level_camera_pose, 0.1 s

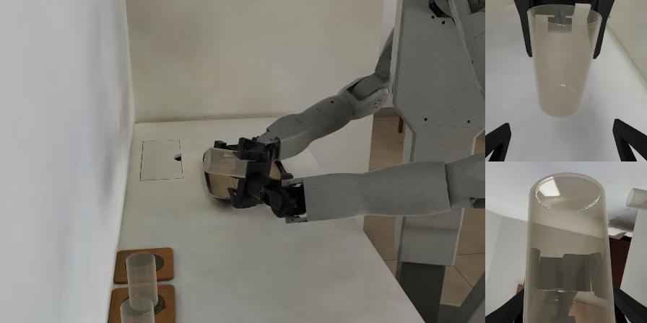R -7 555 1337, -29 -19 -94, -22 97 -12, 65. L -19 538 1251, -57 3 82, -17 97 -15, 89. Base. Camera 813, 0 38 93, 100 0 0
R498639584471481406478597488065 L495634563443503582483597485089 B500500500

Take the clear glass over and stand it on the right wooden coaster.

R498637583470478407479596484050 L496634564445505584481596482090
